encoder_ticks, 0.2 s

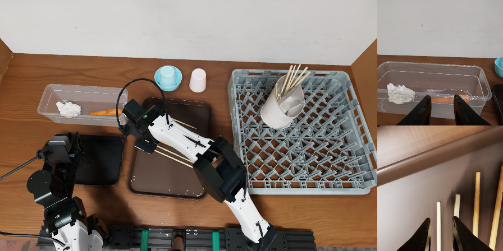R joints 50 132 108 -55 -3 -17, 317 125 50, 8 18 -98, 92 -39 0, 17. L joints 30 33 10 17 28 2, 271 323 217, 99 6 -9, 6 -100 0, 19. Camera 8 -4 869, 43 -2 -90, 2 -100 3
2618,3550,3282,1419,2017,1849,17,2384,2421,2157,2242,2362,2067,19

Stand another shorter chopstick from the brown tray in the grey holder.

2623,3569,3300,1410,2026,1852,18,2384,2421,2157,2242,2362,2067,20
